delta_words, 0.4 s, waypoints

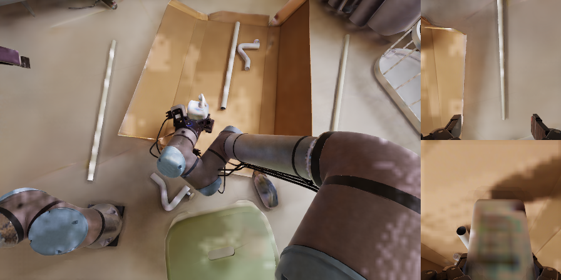R -60 651 352, 18 57 80, -98 1 22, 76. L -473 326 316, 1 86 50, -100 -1 3, 88. Camera 756, -2 94 35, 100 2 0

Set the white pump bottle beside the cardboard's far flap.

R right 46 up 27 away 109 tipnear 5 cw 1 tipleft 1 close 39
